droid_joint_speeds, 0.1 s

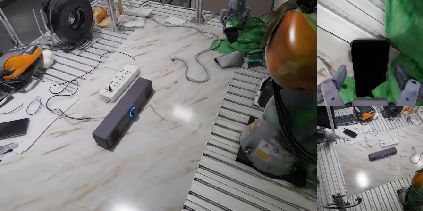R joints -60 63 -9 -52 8 68 -7, 309 -637 28, -2 3 -100, -86 -52 0, 87. Camera 118 495 654, 34 -57 -74, -88 -47 -5

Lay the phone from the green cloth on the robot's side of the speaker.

[0.00, 0.01, 0.00, -0.01, 0.00, -0.02, 0.00, 0.00]
